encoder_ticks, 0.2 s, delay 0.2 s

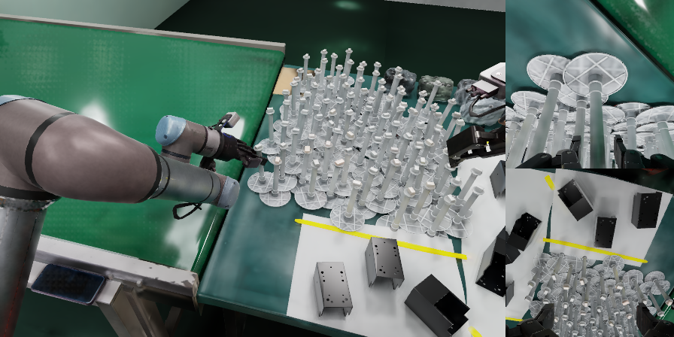R joints 44 -125 110 -93 -70 -42, 377 -365 405, 47 2 -88, -2 100 1, 87. L joints 67 -47 96 -185 -122 22, 720 1 87, 37 -73 -58, 86 51 -8, 38. Camera -65 -24 792, 72 4 -69, 6 -100 0
2551,621,3294,986,1255,1570,87,2816,1510,3139,-60,665,2294,38

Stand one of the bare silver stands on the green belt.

2551,621,3294,986,1255,1570,87,2813,1520,3136,-67,668,2289,0
